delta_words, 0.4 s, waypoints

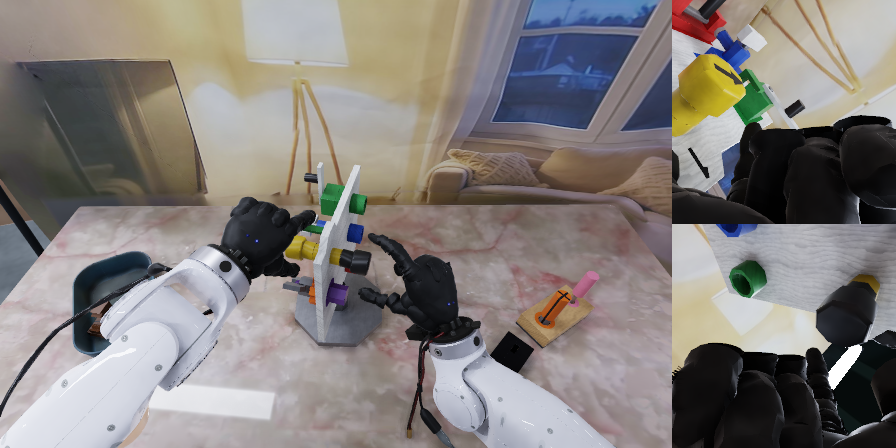R 62 454 362, -96 -1 27, -21 68 -71, 59, tips -33 -114 184, -29 -189 189, -18 -134 104, -4 -136 98, 14 -135 95. L -72 428 390, 48 80 35, 20 -49 85, 59, tips -11 114 200, -4 191 189, 1 131 108, 14 131 99, 30 132 94. Camera 720, 0 71 71, 100 0 0

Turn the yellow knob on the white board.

R right 16 up 1 near 3 tipaway 0 open 2t500500500i500500500l500500500 L left 8 up 11 near 6 tipaway 0 open 2t500500500i500500500
